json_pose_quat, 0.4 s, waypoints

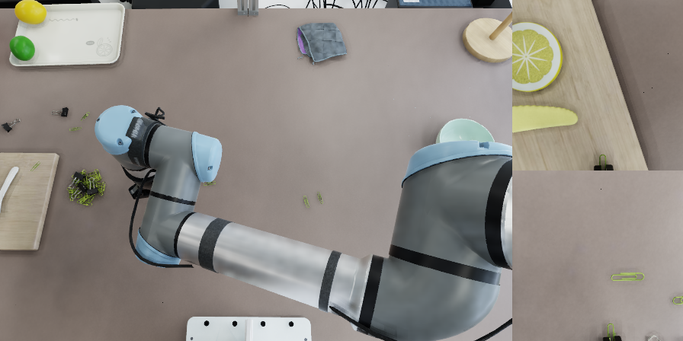R 413 204 13, 0 0 -100, 55 -84 0, 7. L 470 639 30, 0 0 -100, 94 -35 0, 7. Camera 181 -11 785, 34 -1 -94, -1 -100 1
{"right": {"position": [0.413, 0.204, 0.013], "rotation": [0.000, -0.958, -0.285, 0.001], "gripper": 0.007}, "left": {"position": [0.470, 0.639, 0.030], "rotation": [0.001, 0.821, 0.571, 0.000], "gripper": 0.007}}

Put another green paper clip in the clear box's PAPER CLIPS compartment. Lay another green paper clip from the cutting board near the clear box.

{"right": {"position": [0.413, 0.184, 0.063], "rotation": [0.000, -0.959, -0.282, 0.001]}, "left": {"position": [0.460, 0.619, 0.070], "rotation": [0.001, 0.818, 0.575, 0.000], "gripper": 0.006}}
